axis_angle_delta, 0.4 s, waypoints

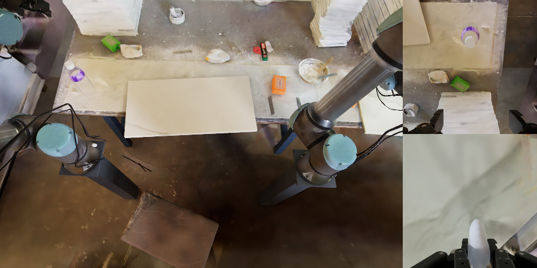R 406 -921 64, 21 -37 -90, 87 49 0, 30. L 372 561 424, 48 0 -88, 0 100 0, 88. Camera -311 -25 1015, 41 1 -91, 4 -100 1

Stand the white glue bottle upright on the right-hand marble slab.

right position: 0.0 0.1 -0.5; rotation: 0.97 -0.12 0.20 0.5; gripper: 5.4
